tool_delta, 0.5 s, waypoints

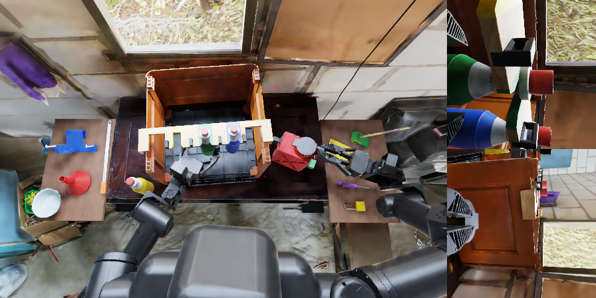R 340 829 236, -91 6 42, 42 0 91, 10. L -57 834 282, 50 8 86, 87 0 -50, 80. Camera 1049, -1 96 28, 100 1 0

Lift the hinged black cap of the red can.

R525501511500470500490 L492501431508500497501
